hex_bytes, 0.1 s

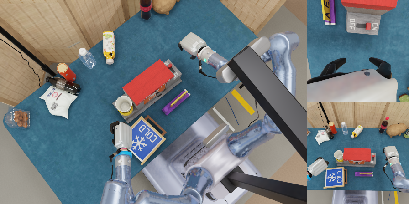R 167 1093 484, 1 100 -1, -70 2 72, 53, tips -1 66 132, 0 138 138, -11 89 83, -29 88 79, -49 93 78. L -162 1080 96, -48 87 14, 29 0 96, 54, tips 8 59 135, 10 132 143, 16 85 84, 33 86 78, 51 92 73. Camera 1292, 1 98 22, 100 -1 0

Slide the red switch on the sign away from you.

done
